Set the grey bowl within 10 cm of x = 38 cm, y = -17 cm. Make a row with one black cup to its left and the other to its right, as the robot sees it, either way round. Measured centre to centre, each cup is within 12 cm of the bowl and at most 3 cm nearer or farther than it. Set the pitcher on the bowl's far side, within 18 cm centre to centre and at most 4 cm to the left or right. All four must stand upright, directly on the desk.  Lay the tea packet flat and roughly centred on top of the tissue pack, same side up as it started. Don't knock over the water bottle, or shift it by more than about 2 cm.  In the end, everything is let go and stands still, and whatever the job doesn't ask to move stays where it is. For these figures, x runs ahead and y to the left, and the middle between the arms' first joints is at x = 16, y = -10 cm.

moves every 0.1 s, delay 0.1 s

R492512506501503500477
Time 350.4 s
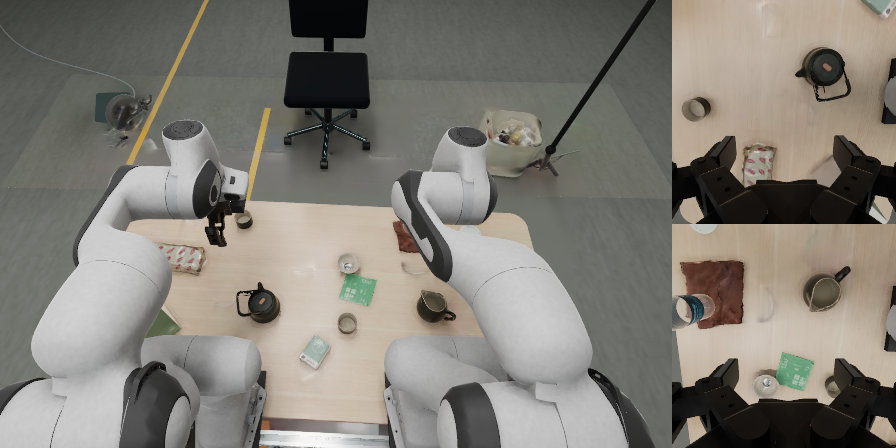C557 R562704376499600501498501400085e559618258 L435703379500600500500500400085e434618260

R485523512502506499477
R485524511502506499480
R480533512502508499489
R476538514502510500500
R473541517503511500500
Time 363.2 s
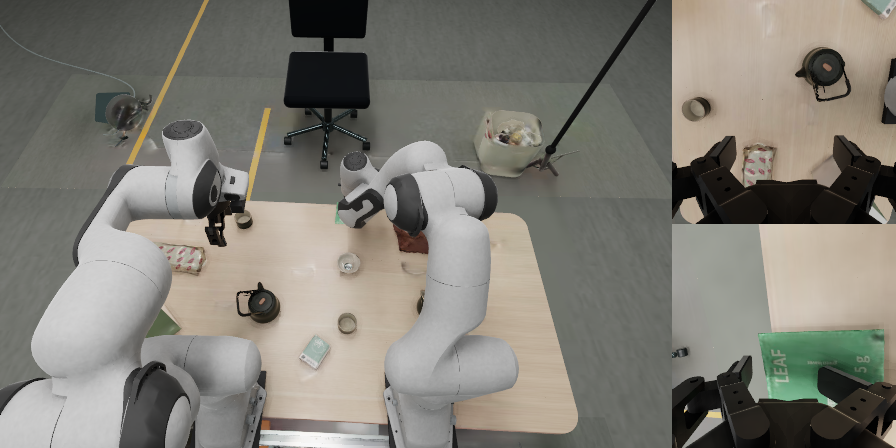C557 R523781452505598521484522404061e554645360 L435703379500600500500500400085e434618260

R493497504
R495498503
R496500501
R497500501
R497500501
R497500501
R497500501
R497500501
R497500501
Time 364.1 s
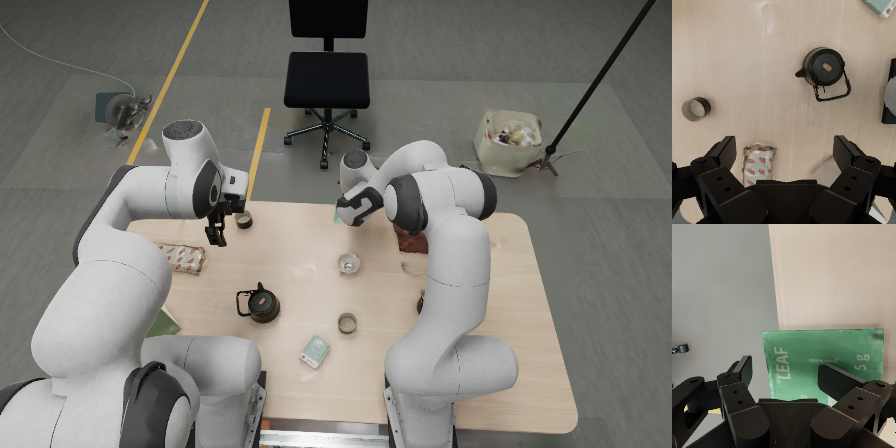C557 R522780453504598522485522404061e554645360 L435703379500600500500500400085e434618260

R497500500
hold
hold
hold
R502501500
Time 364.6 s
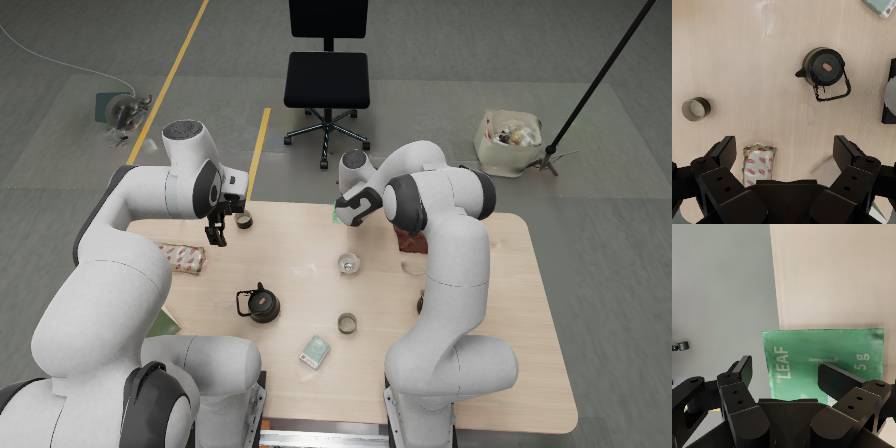C557 R520779453503598522486522404061e554645360 L435703379500600500500500400085e434618260

R502501500
R502501500
R502500500
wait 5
R500499503
R500499507
R500494507
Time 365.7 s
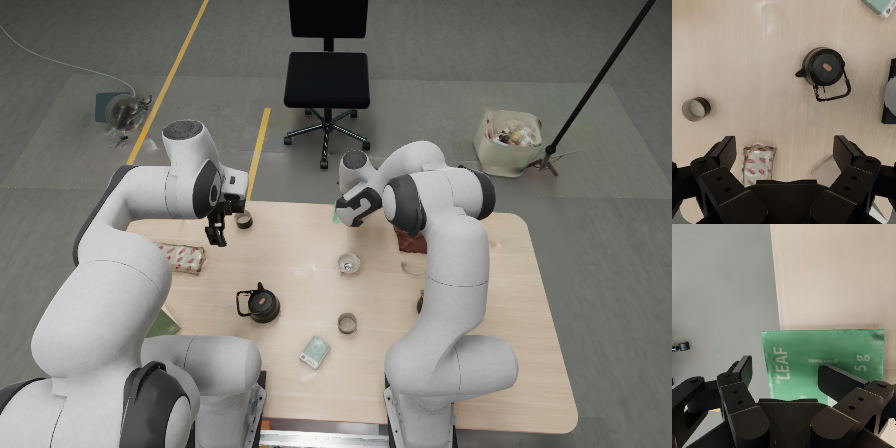C557 R521780453503597522485523404061e554645360 L435703379500600500500500400085e434618260

R500489507
R500484504
R501480502
R499481500492498499500
R498483500485497500500
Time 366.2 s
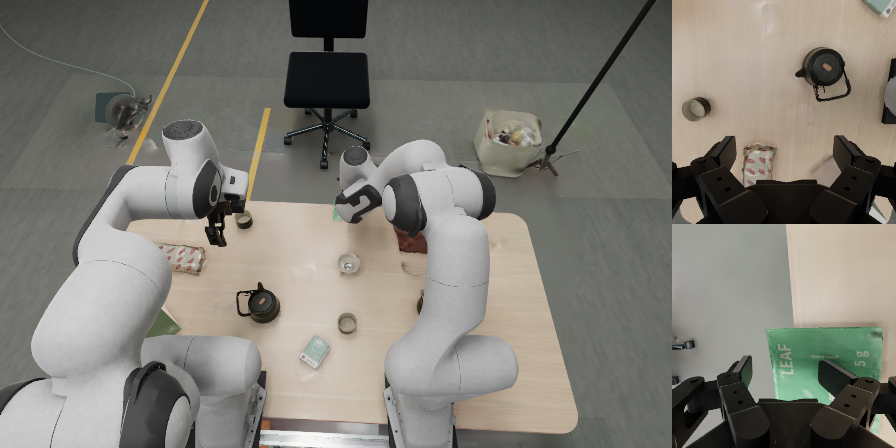C557 R521776456503597522485523404061e554645360 L435703379500600500500500400085e434618260

R496487501479496501500
R495490505476495502500
R494496508474495503500
R493501510474495503500
R492506512474496504500
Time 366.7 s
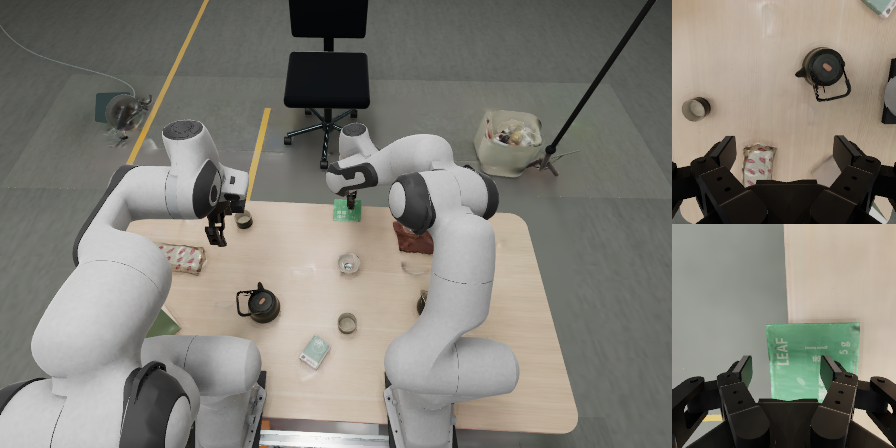C557 R520772454503600497490497401061e557649362 L435703379500600500500500400085e434618260

R492510512474497504500
R494513511475499504500
R495514510477500503500
R495511510483501503500
R495508507488501502500
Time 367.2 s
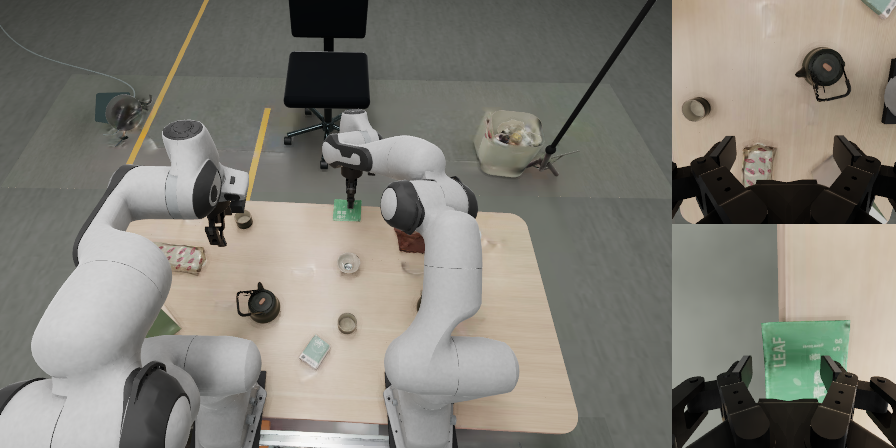C557 R519776455500594467494467406061e555667371 L435703379500600500500500400085e434618260

R496504504491501502500
R498499502492501501500
R499497500493501501500
R500496499493501501500
R501496500494501501500
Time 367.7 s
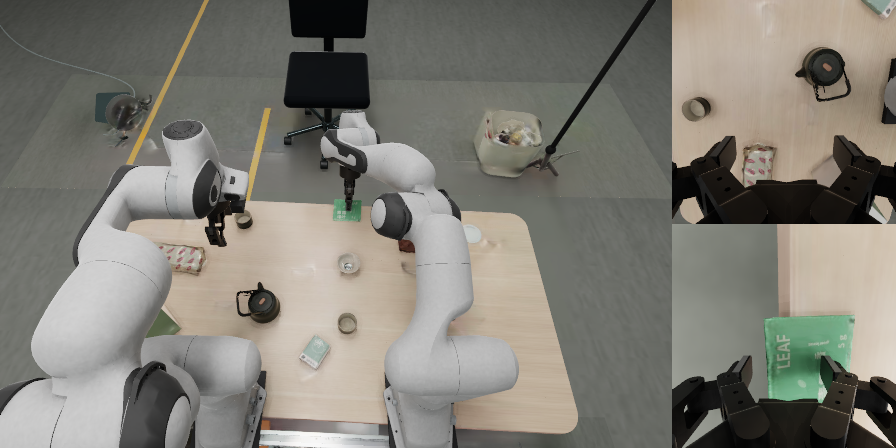C557 R518780454499590456494456410061e551681374 L435703379500600500500500400085e434618260

R502495502496501501500
R502495504
R502494504
R502492503
R503491502
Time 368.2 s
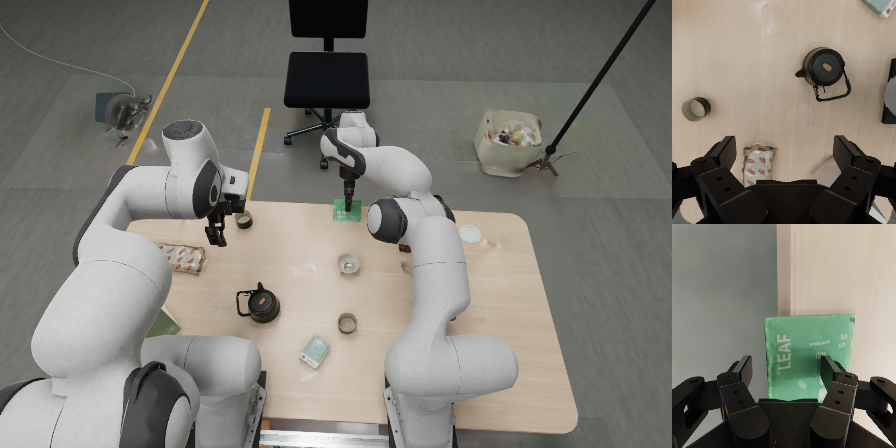C557 R517781453498588453494453412061e550687374 L435703379500600500500500400085e434618260

R503491502
R503491502
R503491502
R503492501
R503492501
R503492501
R503492501
R503492501
R503492501
R503492501
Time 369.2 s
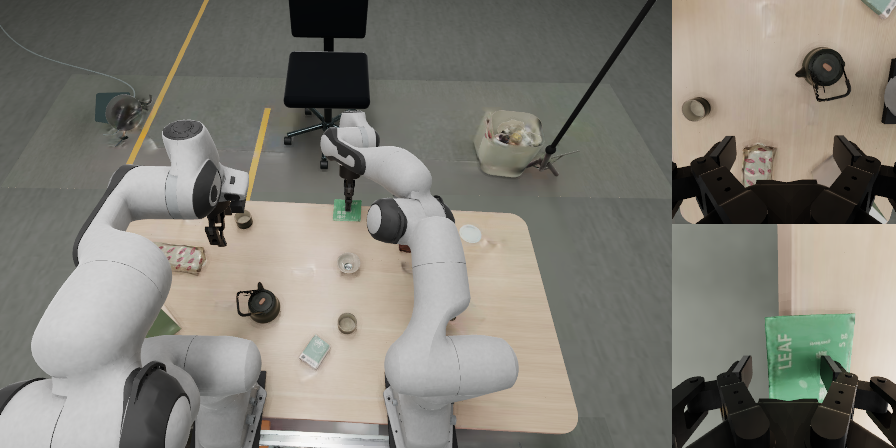C557 R517780454498588453494453412061e549687374 L435703379500600500500500400085e434618260

R502493501
R501495502
R501498501
hold
hold
